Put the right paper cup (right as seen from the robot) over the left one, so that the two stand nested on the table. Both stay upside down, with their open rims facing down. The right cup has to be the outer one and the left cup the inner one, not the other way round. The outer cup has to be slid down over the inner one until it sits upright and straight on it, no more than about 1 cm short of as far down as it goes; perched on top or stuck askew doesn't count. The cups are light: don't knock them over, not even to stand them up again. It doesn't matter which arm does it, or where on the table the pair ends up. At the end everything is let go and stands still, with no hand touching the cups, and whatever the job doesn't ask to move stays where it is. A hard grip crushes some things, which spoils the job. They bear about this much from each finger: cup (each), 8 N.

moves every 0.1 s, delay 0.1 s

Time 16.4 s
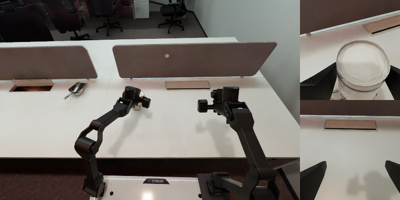C552 R580654365498564577600500502086 L481683404532552579593500462059

L479501522500494500500
L485500515500496500500
L493500507
L498500502
hold
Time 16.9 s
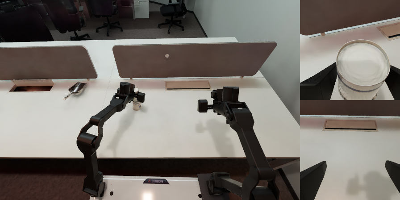C552 R580654365498564577600500502086 L472683412526552581595500470059

hold
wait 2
L499503499
L499506498
L500511497
L500515497
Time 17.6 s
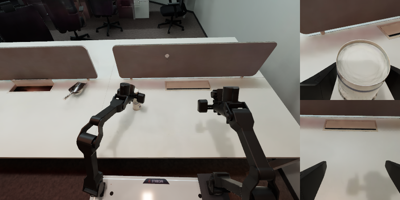C552 R580654365498564577600500502086 L472685412526553581595500470059

L500522498
L500526500
L500526500
L500527500
L501525500
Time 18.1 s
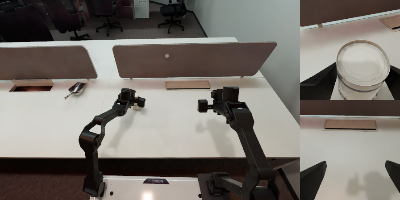C552 R580654365498564577600500502086 L472695411526552581595500469059

L500523500
L500518500
L500513500
L500509500
L501507500
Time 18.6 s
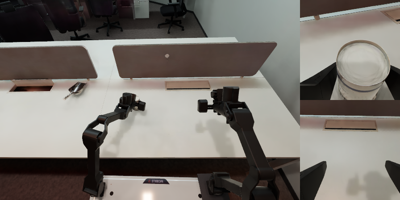C552 R580654365498564577600500502086 L472705411526552581595500469059

L500503500
hold
hold
hold
L500499500500500500527
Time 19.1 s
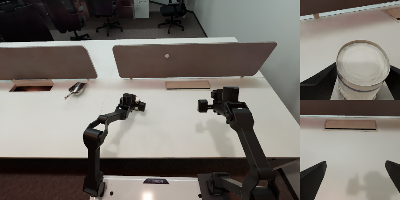C552 R580654365498564577600500502086 L472707411526552581595500469059

L500500500500500500527
L500500500500500500515
hold
hold
hold
